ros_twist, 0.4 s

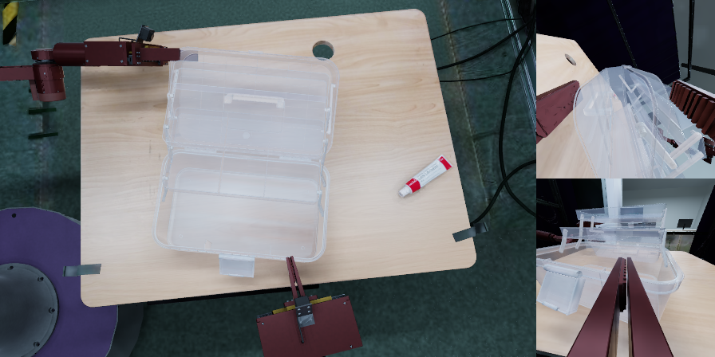R 536 -225 113, 22 97 -5, 98 -22 0, 0. L 527 223 138, 84 -52 16, -37 -33 87, 92. Camera 474 -259 946, 11 23 -97, 90 -44 0

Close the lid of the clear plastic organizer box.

right_twist: {linear: {x: 0.000, y: 0.000, z: 0.000}, angular: {x: 0.00, y: -0.01, z: 0.00}}
right_gripper: {position: 0.000}
left_twist: {linear: {x: -0.013, y: -0.013, z: 0.050}, angular: {x: 0.18, y: -0.29, z: 0.04}}
left_gripper: {position: 0.092}
